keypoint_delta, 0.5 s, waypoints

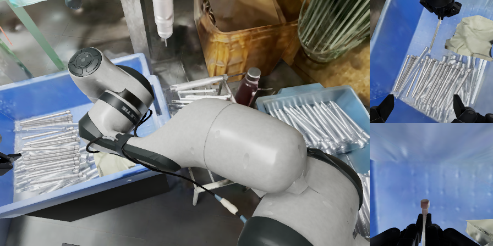R -203 705 375, -2 98 18, 30 18 -94, 9. L -400 500 200, 6 91 40, 59 29 -75, 89. Camera 745, 0 90 44, 100 0 0

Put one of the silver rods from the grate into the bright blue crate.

R500496498502503492497499508 L500500500498499503503501496
